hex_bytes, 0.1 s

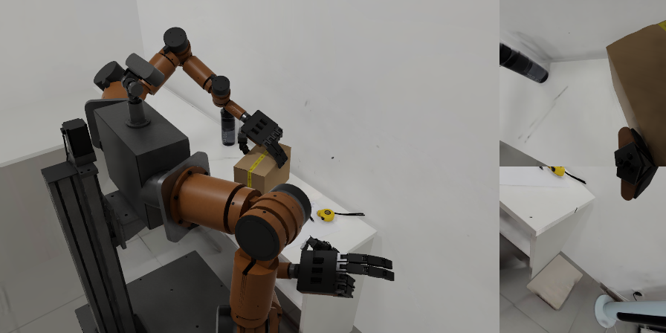R 323 996 886, 62 63 47, -60 -1 80, 150, tips -94 -46 167, -184 -207 115, -161 -231 111, -37 -90 43, -19 -109 35. L 49 1005 1566, -10 94 32, 99 11 -2, 120, tips -84 47 165, -165 189 124, -134 207 132, -37 90 42, -18 109 35. Camera 1190, 0 56 83, 100 0 0

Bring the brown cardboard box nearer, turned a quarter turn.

8008008008008008000008008008008008008008008008008008008008008008007C87DD8087B78168D6392800800800800800800800800800800800800800800800
